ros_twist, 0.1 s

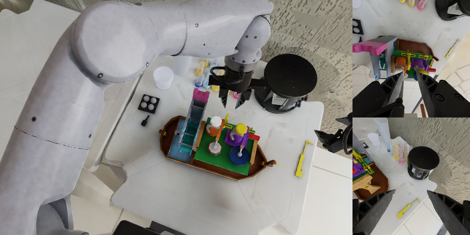R 477 -309 254, 51 35 -78, 70 -69 15, 69. L 430 -34 275, -27 -10 -96, 19 -98 4, 28. Camera 100 12 897, 37 13 -92, 34 -94 0

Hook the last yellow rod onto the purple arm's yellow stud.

right_twist: {linear: {x: -0.082, y: -0.025, z: -0.105}, angular: {x: 0.07, y: -0.01, z: -0.44}}
right_gripper: {position: 0.039}
left_twist: {linear: {x: 0.009, y: 0.012, z: 0.030}, angular: {x: -0.14, y: 0.09, z: 0.41}}
left_gripper: {position: 0.070}
